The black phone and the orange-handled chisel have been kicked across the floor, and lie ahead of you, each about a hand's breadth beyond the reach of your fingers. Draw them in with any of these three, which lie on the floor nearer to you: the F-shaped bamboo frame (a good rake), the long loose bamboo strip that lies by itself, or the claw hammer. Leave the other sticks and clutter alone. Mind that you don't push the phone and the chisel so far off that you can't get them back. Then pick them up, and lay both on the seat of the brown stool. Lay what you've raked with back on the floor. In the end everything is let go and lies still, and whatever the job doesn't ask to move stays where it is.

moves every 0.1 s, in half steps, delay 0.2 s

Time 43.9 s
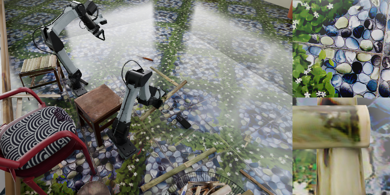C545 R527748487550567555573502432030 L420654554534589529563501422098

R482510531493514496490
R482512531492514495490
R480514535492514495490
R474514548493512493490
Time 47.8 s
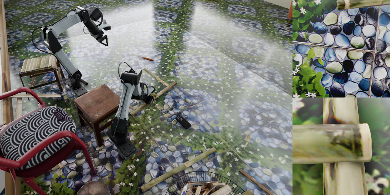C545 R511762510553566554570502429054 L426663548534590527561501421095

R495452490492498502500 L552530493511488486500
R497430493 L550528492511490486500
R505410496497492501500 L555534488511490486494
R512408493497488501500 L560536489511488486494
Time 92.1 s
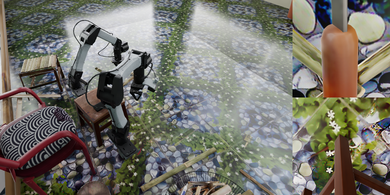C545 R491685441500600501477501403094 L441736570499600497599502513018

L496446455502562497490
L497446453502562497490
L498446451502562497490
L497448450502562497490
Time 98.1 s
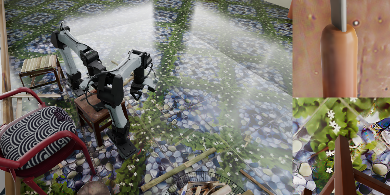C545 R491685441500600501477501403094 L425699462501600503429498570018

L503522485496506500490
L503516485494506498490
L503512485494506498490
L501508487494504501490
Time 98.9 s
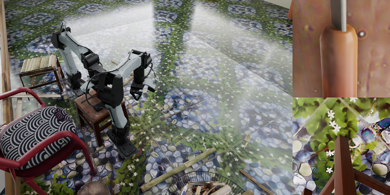C545 R491685441500600501477501403094 L426703461501600503430499571018

L499500490
L498500492
L498500496
hold
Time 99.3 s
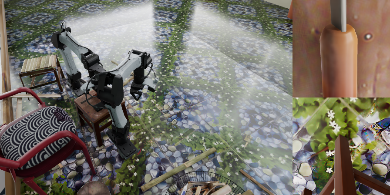C545 R491685441500600501477501403094 L426704460501600501431500572018

hold
hold
hold
L500500500501500498527
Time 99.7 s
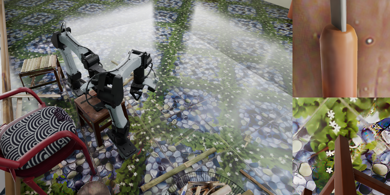C545 R491685441500600501477501403094 L426704460501600500431500573018

L500500500501500498527
L500500500501498498522
hold
hold
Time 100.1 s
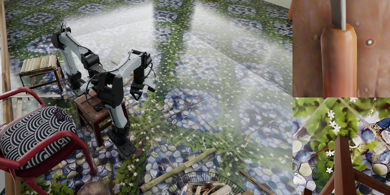C545 R491685441500600501477501403094 L426704459501600500432500573044

hold
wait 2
L501466503
L500434504
L501410513500496500500
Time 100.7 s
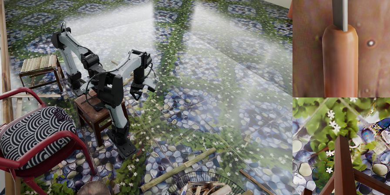C545 R491685441500600501477501403094 L426704459501600500431500573044

L502406523500492500500
L498430558502478504509
L499452585504466505509
L498470573502472504505
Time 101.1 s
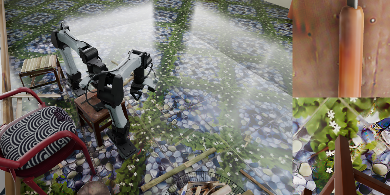C545 R491685441500600501477501403094 L427694458503600499431503572044

L500476569501472503508
L503482573501470503508
L504486567501472503500
L503488573501468503508
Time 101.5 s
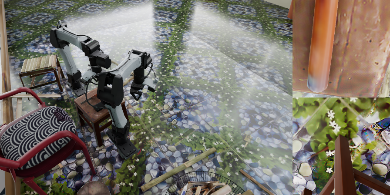C545 R491685440500600501477501403094 L429689470502600501419501559058

L500490577501468503508
L499492568501470503505
L501490572501470503508
L502490575501468503508
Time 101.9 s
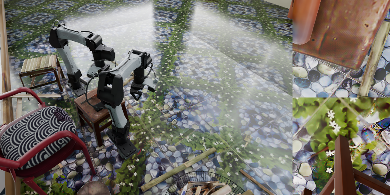C545 R491685440500600501477501403094 L432687482502600501410501543067

L500490567501472503500
L502488570499470502508
L505486573500470500508
L506484564500474500505
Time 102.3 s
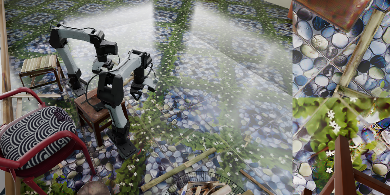C545 R491685440500600501477501403094 L433687494501600501403500525077

L511482564498474499508
L513484561499476502508
L512488563499476502500
L506492542499486502500
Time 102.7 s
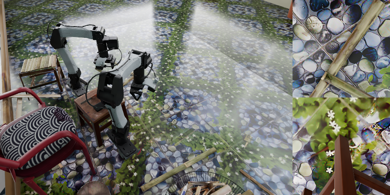C545 R491685440500600501477501403094 L435685504501600502400501508088

L503492533499490502508
L504490531499490502508
L507490533499488502500
L507490530499490502500
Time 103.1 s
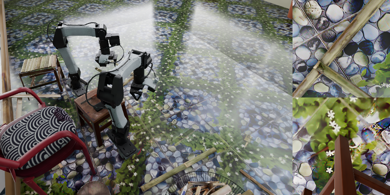C545 R491685440500600501477501403094 L436685511500600502400501498095

L504492527499492502500
L502492523499492502500
L502492523497492501500
L502492523497492501500
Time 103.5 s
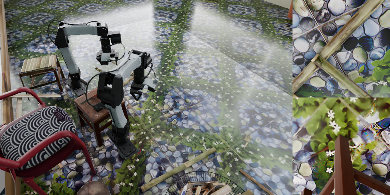C545 R491685440500600501477501403094 L437685516500600502400500491097

L503492521500492500500
L501492513
L502492508
L501492506
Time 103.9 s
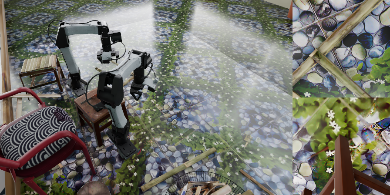C545 R491685440500600501477501403094 L437685518500600502401501487097

L501492506
L500492507
L500494507
L500494507
L498498503
hold
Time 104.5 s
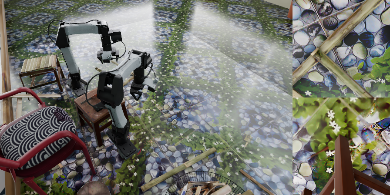C545 R491685440500600501477501403094 L437684519501600502401501487097

hold
hold
hold
hold
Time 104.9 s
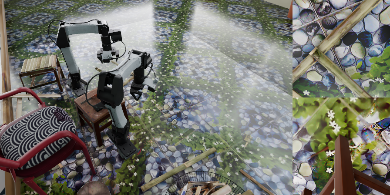C545 R491685440500600501477501403094 L437684519500600502401500486097

hold
hold
hold
hold
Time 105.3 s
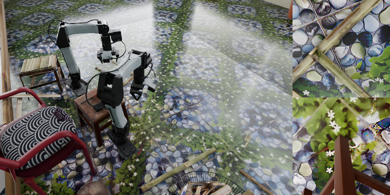C545 R491685440500600501477501403094 L437684519500600502401500486097

hold
hold
hold
hold
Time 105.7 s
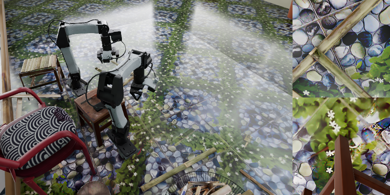C545 R491685440500600501477501403094 L437684519500600502401500486097

hold
hold
hold
hold
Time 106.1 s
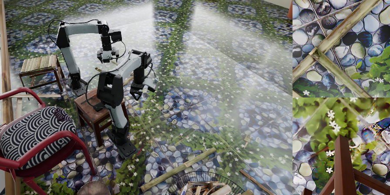C545 R491685440500600501477501403094 L437684519500600502401500486097

done
